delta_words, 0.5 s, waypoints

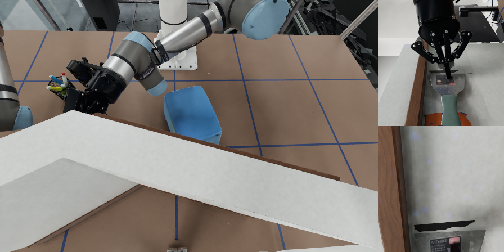R -363 355 33, 76 20 -61, -13 98 15, 0. L -251 348 131, -38 5 -92, 4 100 4, 26. Camera 703, 5 91 42, 100 -5 0

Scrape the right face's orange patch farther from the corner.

R left 15 tipaway 0 close 1 L left 17 up 2 tipaway 0 close 26
